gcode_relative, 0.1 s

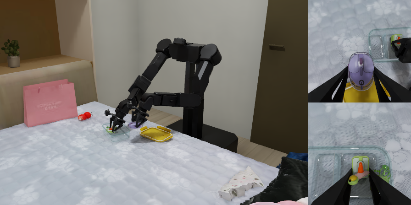R 654 -101 28, 51 -17 -84, -32 -95 0, 38. L 628 87 117, 47 -18 -86, -36 -93 0, 58. Camera 1700 1211 818, -70 -63 -34, -67 74 0

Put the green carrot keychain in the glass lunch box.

T1 G91 G1 X0.0 Y0.0 Z0.0 A0.0 B0.0 C0.0 S30.2
T2 G91 G1 X0.0 Y0.0 Z0.0 A0.0 B0.0 C0.0 S50.9
